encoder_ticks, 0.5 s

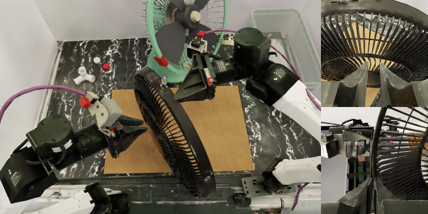R joints 37 72 82 -18 -56 83, 147 11 440, -6 99 -9, 2 -9 -100, 3. L joints -59 40 77 -45 6 -1, 96 110 406, 42 -89 -15, -90 -43 3, 15. Camera -171 63 942, 50 -1 -86, -11 -99 -5
2470,2867,2978,1848,1405,2987,3,1375,2509,2927,1534,2118,2037,15

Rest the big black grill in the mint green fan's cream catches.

2470,2867,2978,1848,1405,2987,0,1329,2548,2946,1592,2083,2096,16
